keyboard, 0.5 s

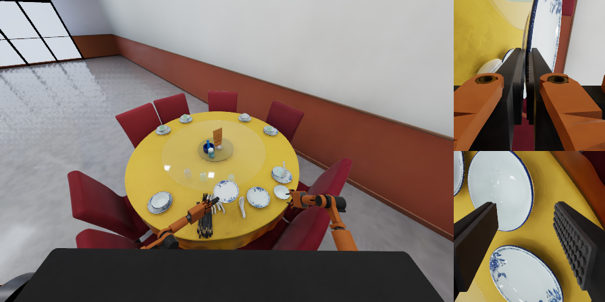R 397 850 467, -1 86 51, 2 51 -86, 43. L -57 813 436, 69 27 67, 14 -96 24, 2. Base. Camera 958, 0 68 73, 100 -1 0

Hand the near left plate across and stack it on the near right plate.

L> d12 f6 w26 i1 e6 j5 x2
